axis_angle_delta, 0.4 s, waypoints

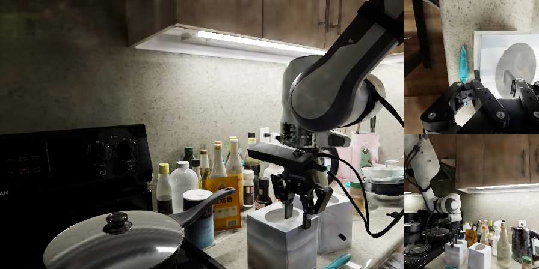R 467 9 132, 4 -1 -100, 100 0 4, 42. Camera 140 489 396, 81 -57 -13, -58 -82 -3

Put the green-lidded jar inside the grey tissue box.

position: 0.7 -7.8 7.9; rotation: 0.75 0.62 0.24 0.8; gripper: 6.2
